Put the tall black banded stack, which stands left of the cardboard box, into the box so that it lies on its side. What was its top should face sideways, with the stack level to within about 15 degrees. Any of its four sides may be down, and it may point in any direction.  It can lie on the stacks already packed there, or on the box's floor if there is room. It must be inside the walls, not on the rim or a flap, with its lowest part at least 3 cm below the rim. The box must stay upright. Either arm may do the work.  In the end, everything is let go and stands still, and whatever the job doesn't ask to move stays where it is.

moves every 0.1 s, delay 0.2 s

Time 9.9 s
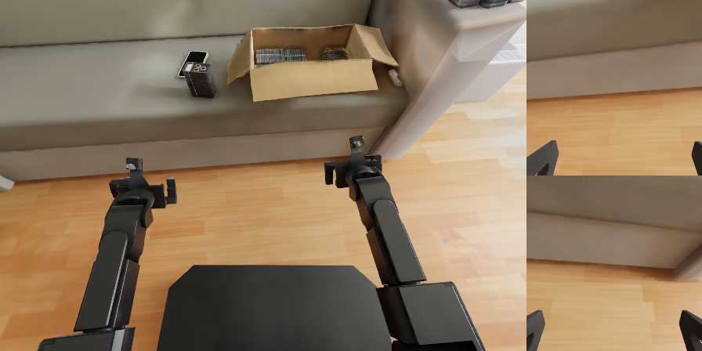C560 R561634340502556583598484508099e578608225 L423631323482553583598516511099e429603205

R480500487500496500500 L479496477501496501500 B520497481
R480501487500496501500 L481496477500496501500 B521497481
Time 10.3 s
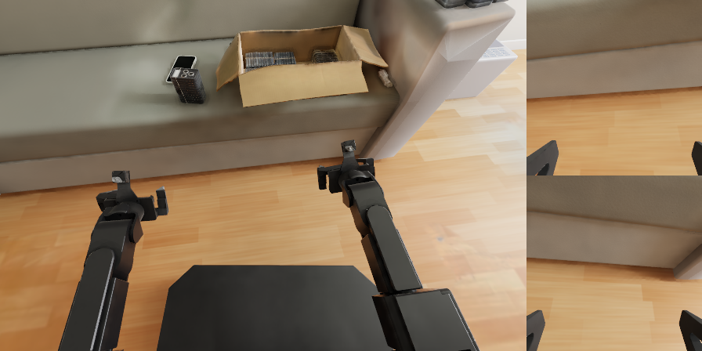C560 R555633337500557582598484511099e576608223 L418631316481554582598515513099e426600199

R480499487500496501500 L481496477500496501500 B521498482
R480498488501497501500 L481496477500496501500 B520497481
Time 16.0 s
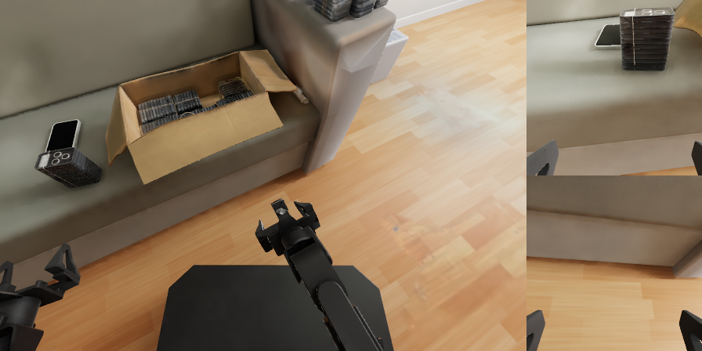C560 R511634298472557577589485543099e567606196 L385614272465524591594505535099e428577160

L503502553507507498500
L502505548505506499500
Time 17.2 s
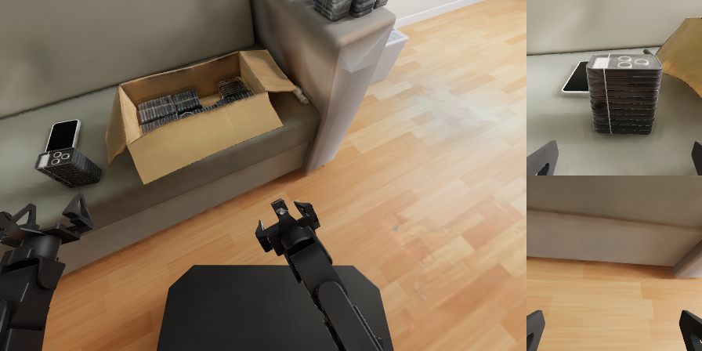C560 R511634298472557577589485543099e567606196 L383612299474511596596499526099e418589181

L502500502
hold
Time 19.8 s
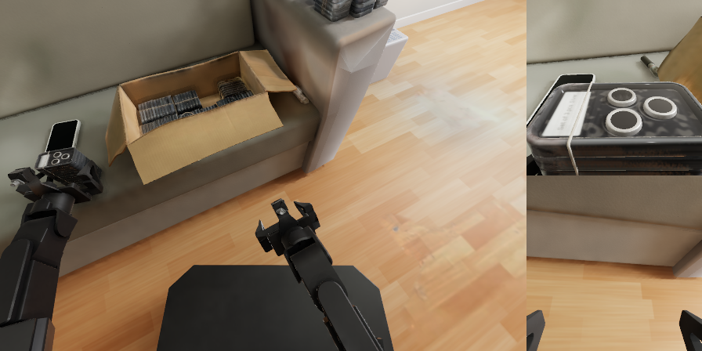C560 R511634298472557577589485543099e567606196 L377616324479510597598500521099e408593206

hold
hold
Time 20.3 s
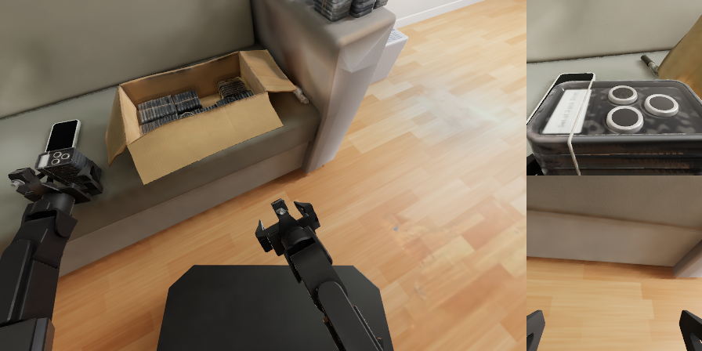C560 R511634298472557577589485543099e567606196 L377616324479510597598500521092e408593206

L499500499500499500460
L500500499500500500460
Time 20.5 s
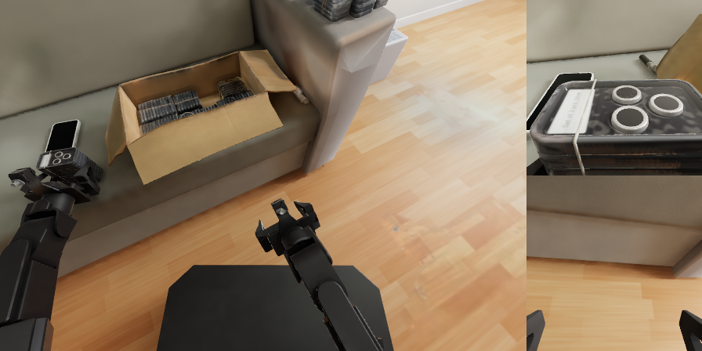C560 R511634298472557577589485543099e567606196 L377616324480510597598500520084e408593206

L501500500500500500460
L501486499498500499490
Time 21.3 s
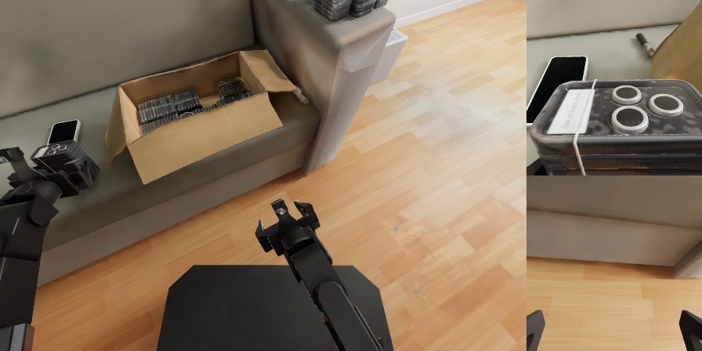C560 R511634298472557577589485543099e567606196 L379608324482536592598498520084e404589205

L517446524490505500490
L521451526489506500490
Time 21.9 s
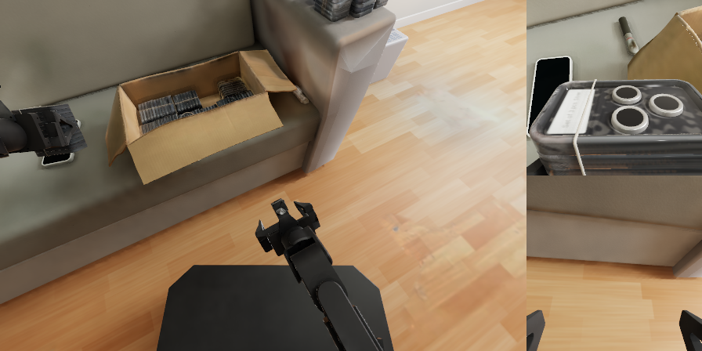C560 R511634298472557577589485543099e567606196 L386588333491568573599499513084e391580223

L533480533485505500490
L538490536484505499490e495470561
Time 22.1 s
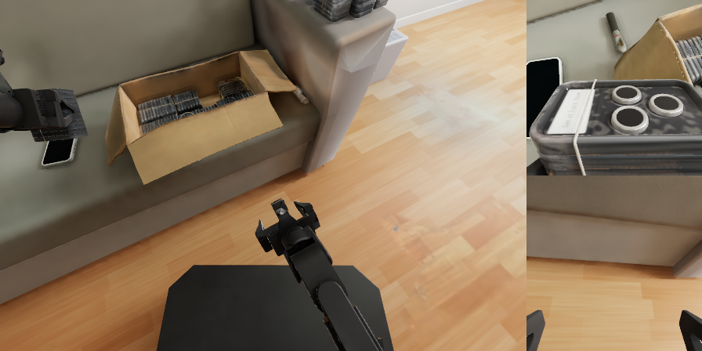C560 R511634298472557577589485543099e567606196 L392582337494576565600499509084e388576233

L541495538484504499490e498464561
L541500535481506501490
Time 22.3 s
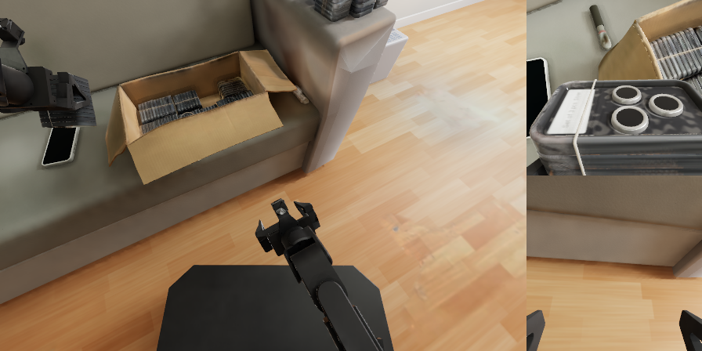C560 R511634298472557577589485543099e567606196 L399579343497583556600500506084e387571245

L539498537482504501490
L535500535482504503490
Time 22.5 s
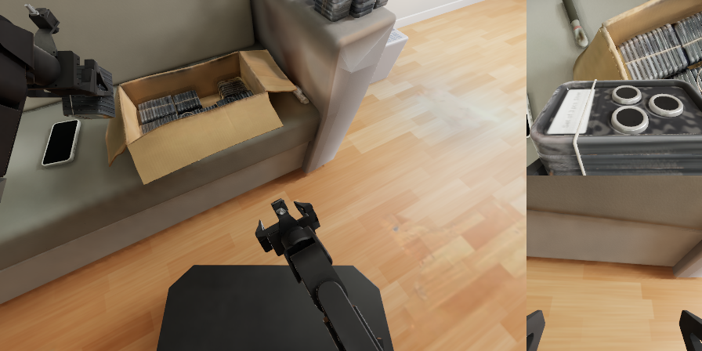C560 R511634298472557577589485543099e567606196 L409579350501590544600498502084e387564257

L531502534482503503490
L527512530482501502490
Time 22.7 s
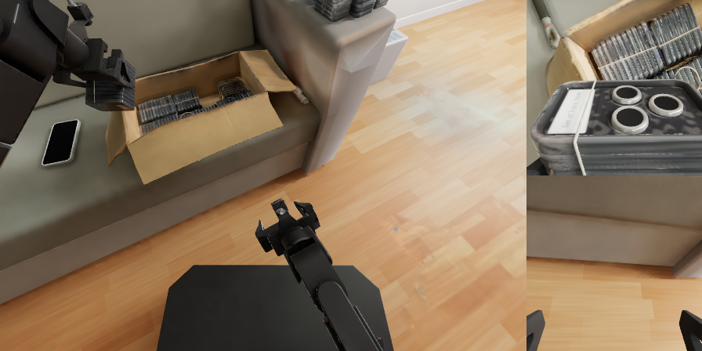C560 R511634298472557577589485543099e567606196 L418580356503595532600498498084e388552270

L528520527482501503490
L517519518486500502490
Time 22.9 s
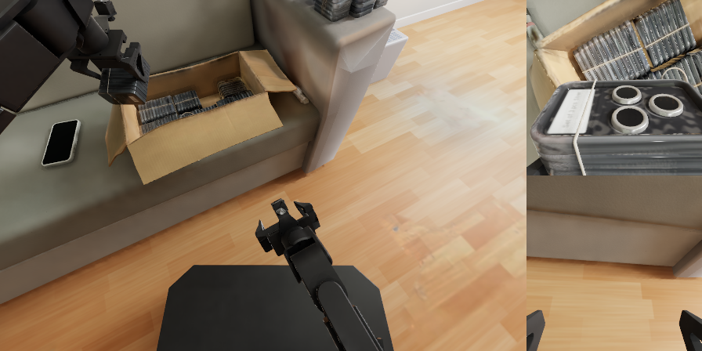C560 R511634298472557577589485544099e567606196 L424581362503598519600498496084e392542281

L507513514491499503490
L500503508496498501490
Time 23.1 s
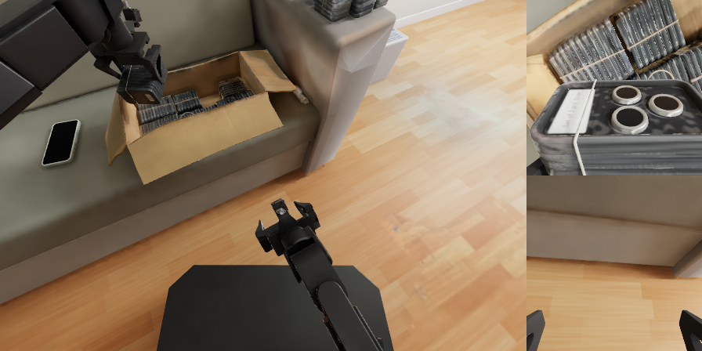C560 R511634298472557577589485543099e567606196 L430586366502600507600498494084e398536289

L498497506
L502494504
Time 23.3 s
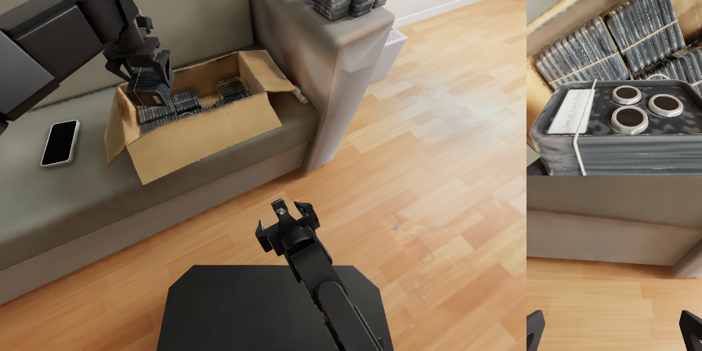C560 R511634298472557577589485543099e567606196 L431589368501600501600499495084e402534293

L503494503
L503494503
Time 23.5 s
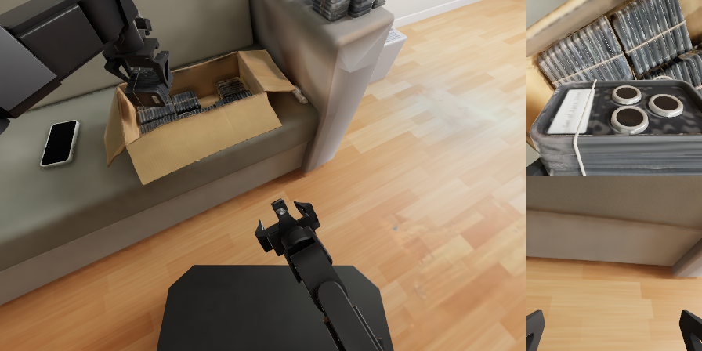C560 R511634298472557577589485543099e567606196 L430590368500600500600500496084e403534294

L504494503
L504495503
L503497502
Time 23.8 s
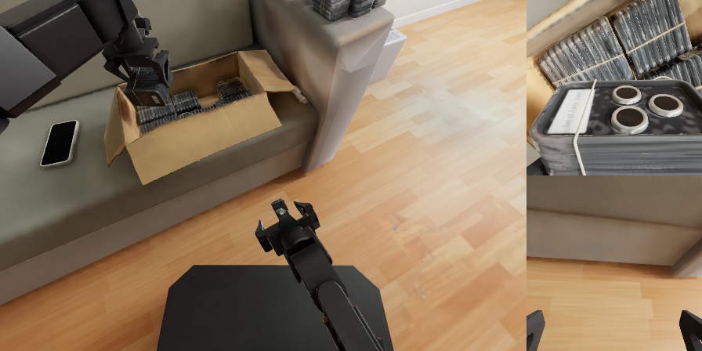C560 R511634298472557577589485543099e567606196 L430589368500600501600500497084e403533294

L502499501
hold
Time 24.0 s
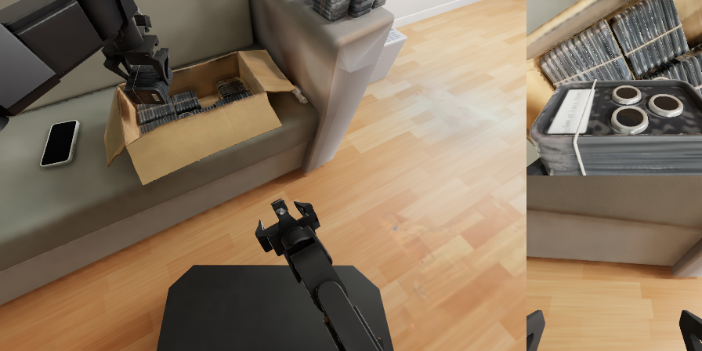C560 R511634298472557577589485543099e567606196 L431588369500600501600500496084e403533294

hold
L501512499497500500490
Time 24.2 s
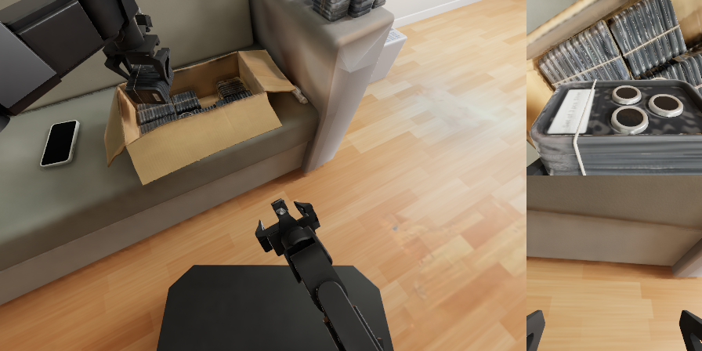C560 R511634298472557577589485543099e567606196 L431588369501600501600500496084e403533294

L502525497493501501490
L501534496491500501490e515501511
L498535495493499501490e514501509
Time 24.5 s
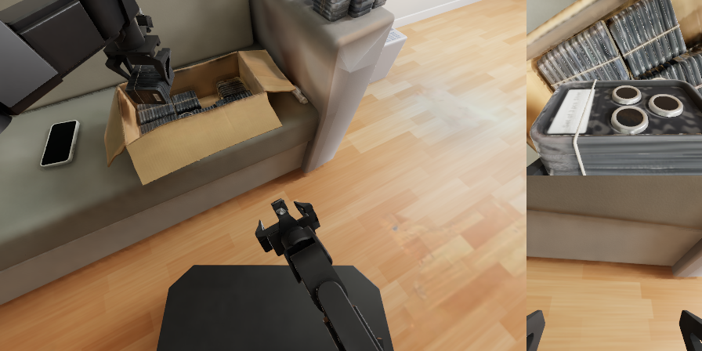C560 R511634298472557577589485544099e567606196 L432590369501600500600499495084e404533295

L492525498496499503490
L494516500
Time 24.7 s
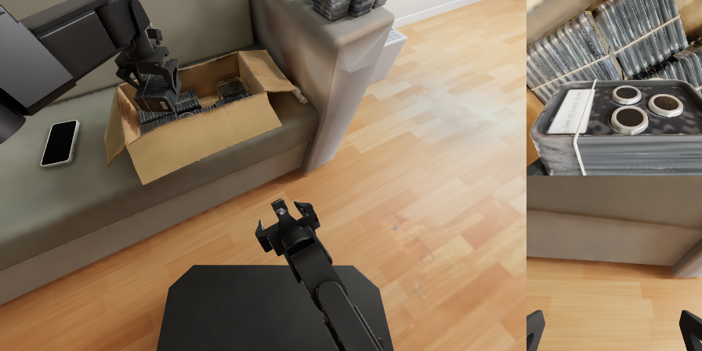C560 R511634298472557577589485543099e567606196 L433597368502600493600498494084e407534297

L498516500
L500518498e506498504
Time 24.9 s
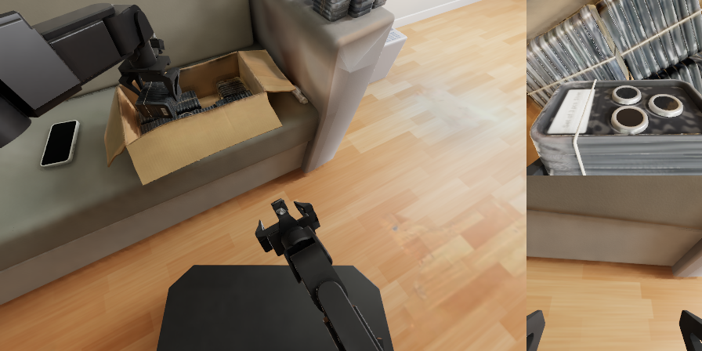C560 R511634298472557577589485543099e567606196 L432600368500600492600500495084e409534298

L499518496e505496504
L493513497499500504490
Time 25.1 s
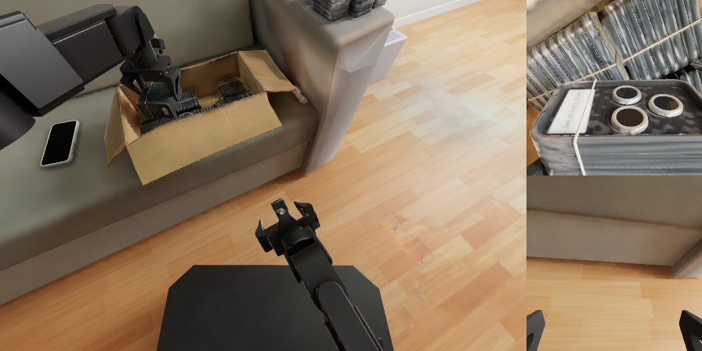C560 R511634298472557577589485543099e567606196 L433602368502600492600498495084e410534299

L495504503
L498506502
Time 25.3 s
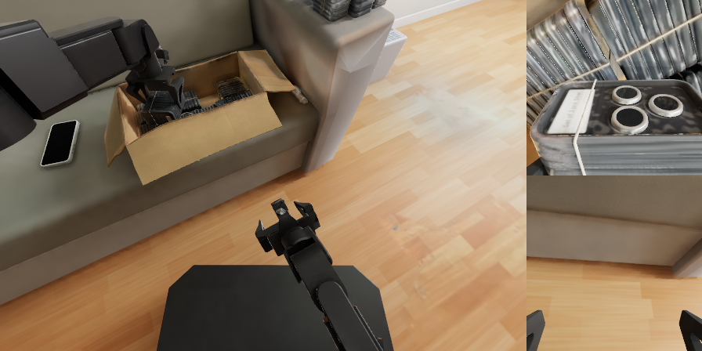C560 R511634298472557577589485543099e567606196 L433606367501600490600499495084e411534300

L499509500
L499509499e505495504
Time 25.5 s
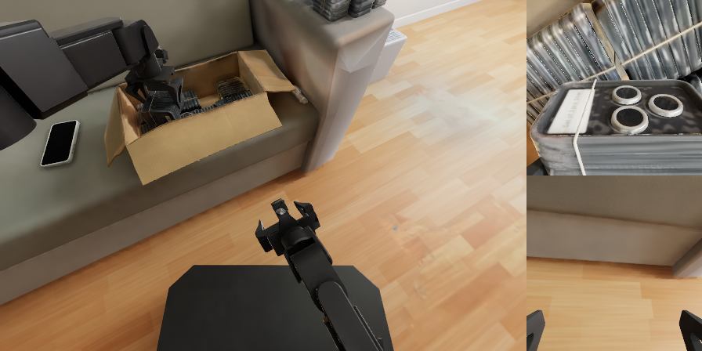C560 R511634298472557577589485543099e567606196 L432607368500600491600499496084e411534300

L498509497e504494503
L493503499499501503490
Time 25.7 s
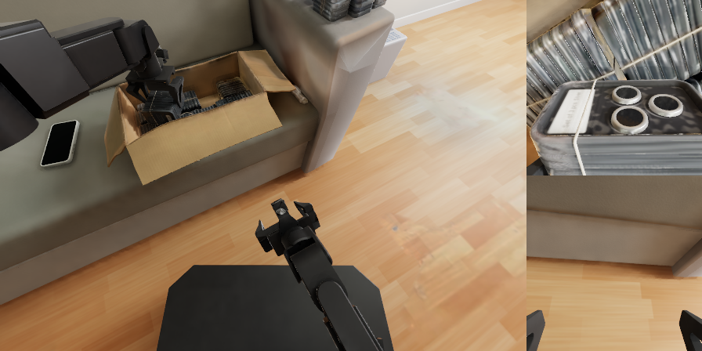C560 R511634298472557577589485543099e567606196 L433608368501600492600498496084e412533300

L496498502
L497499502
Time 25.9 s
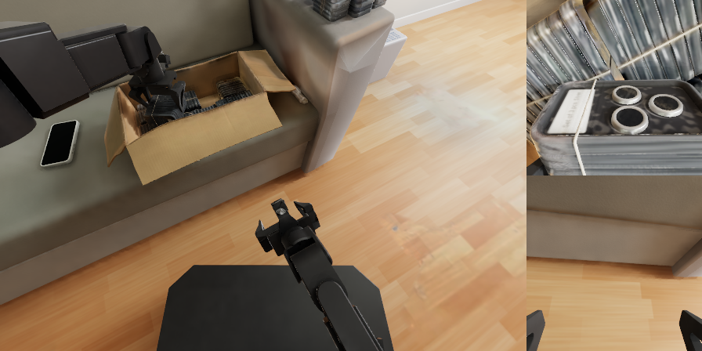C560 R511634298472557577589485543099e567606196 L433609367501600490600499495084e413532301

hold
hold
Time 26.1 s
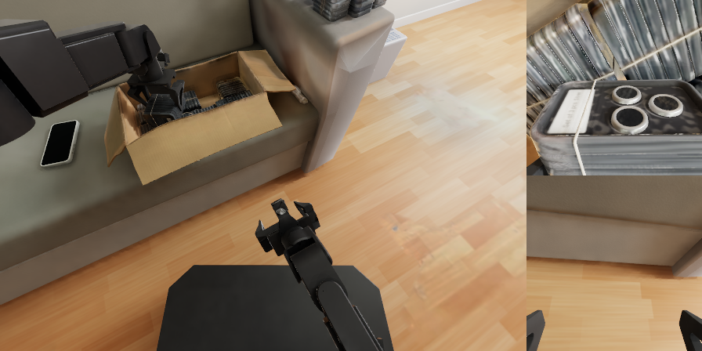C560 R511634298472557577589485543099e567606196 L432609367501600491600499495084e413532301

hold
hold
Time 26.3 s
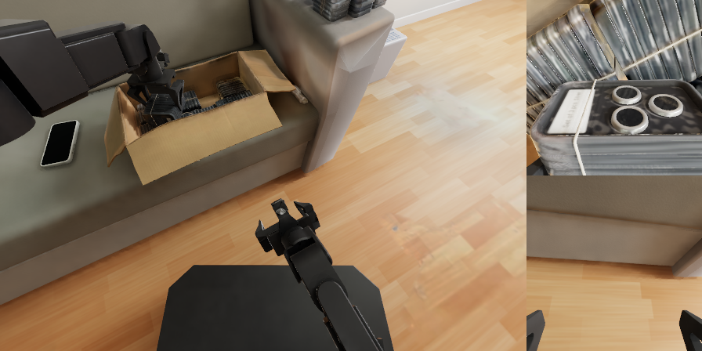C560 R511634298472557577589485543099e567606196 L432609367500600491600499495084e413532301

hold
L500501500500500500517
L500501500500500500517
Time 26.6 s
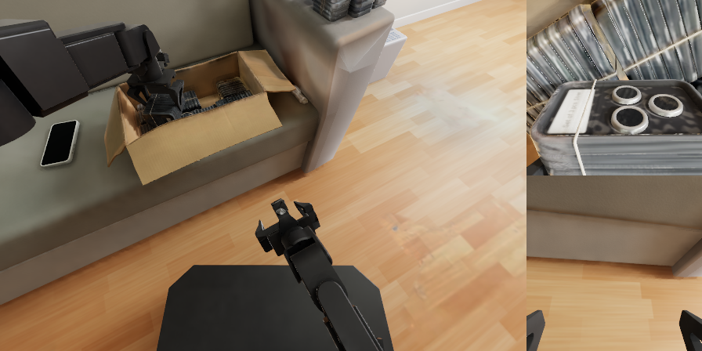C560 R511634298472557577589485543099e567606196 L432609368500600491600499495084e413532301

L500500499500500500515
hold
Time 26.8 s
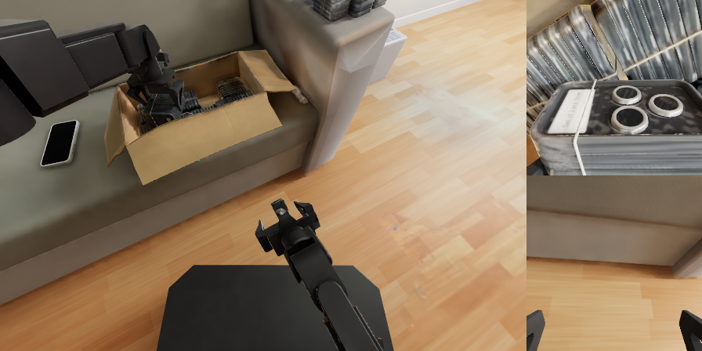C560 R511634298472557577589485544099e567606196 L432609368500600491600499495090e413532301

hold
hold
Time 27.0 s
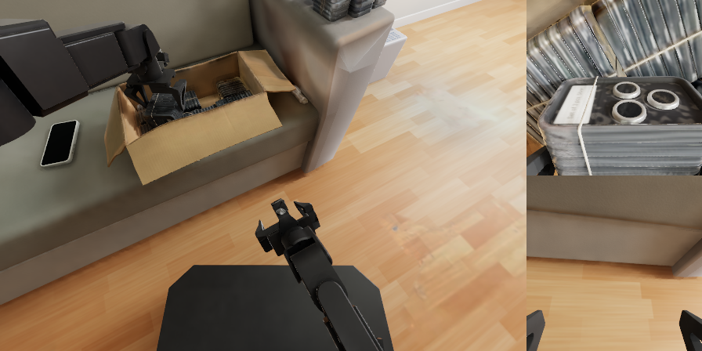C560 R511634298472557577589485544099e567606196 L432609368500600491600499495098e413532301

hold
L499489499
L500477499
L501466501
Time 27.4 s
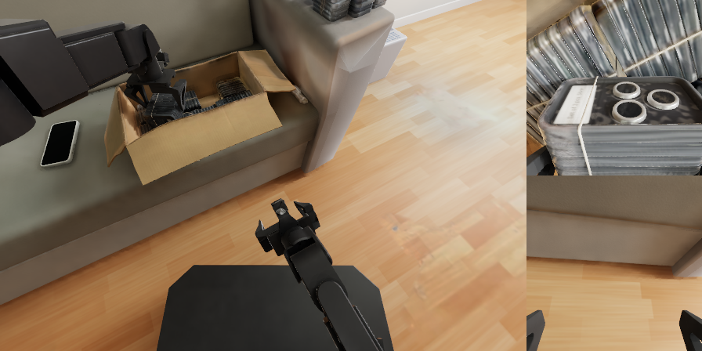C560 R511634298472557577589485544099e567606196 L432609368500600490600499496098e413532301

L500464501503500500500
L501462496507501500500
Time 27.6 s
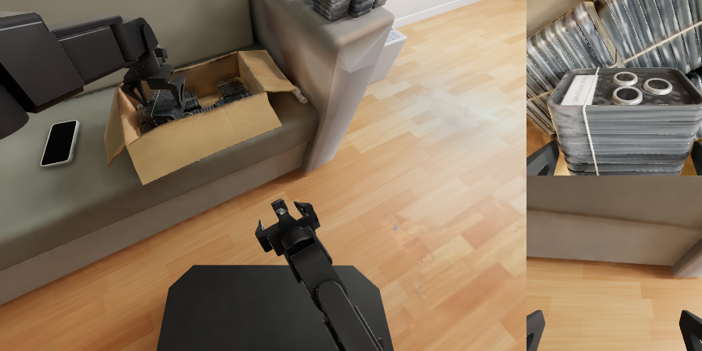C560 R511634298472557577589485544099e567606196 L432604367500600490600500496098e411529301

L502458492511502499500e472469482
L503460492512502498500e474469482
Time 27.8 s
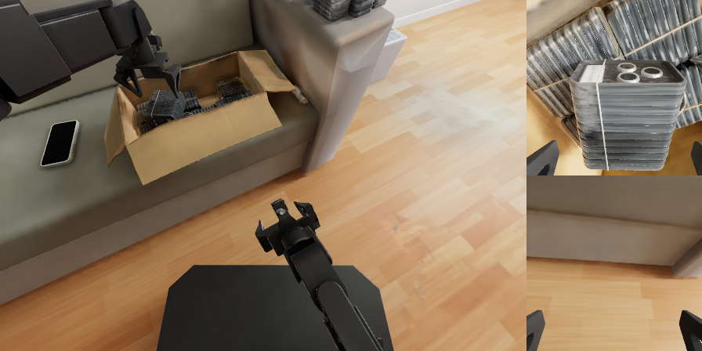C560 R511634298472557577589485543099e567606196 L431597368499600493600501497098e409525299

L502466492509503501500
L505487492504503500500
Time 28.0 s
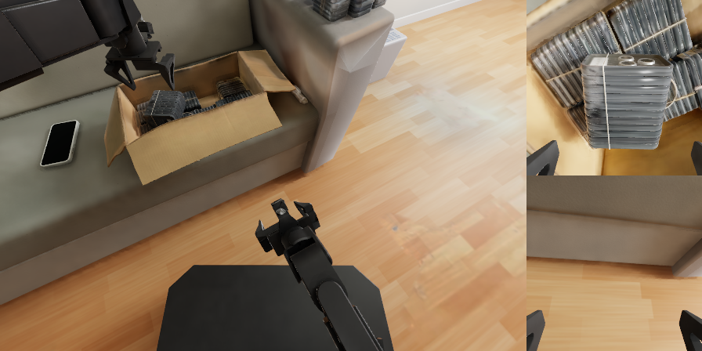C560 R511634298472557577589485544099e567606196 L431589367501600501600499498098e404520296

L505500494
L502502497
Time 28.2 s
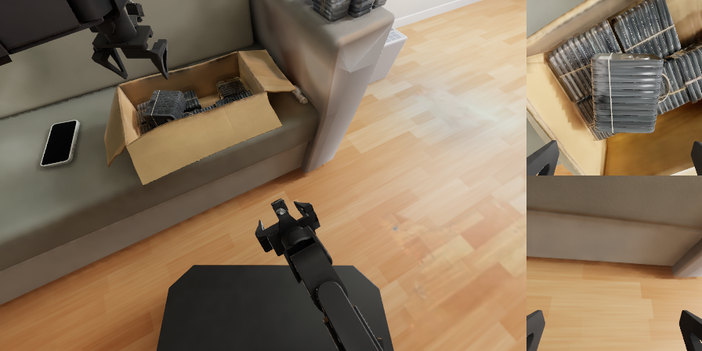C560 R511634298472557577589485544099e567606196 L431582366500600507600500497098e400516294

L501502497
L500502497
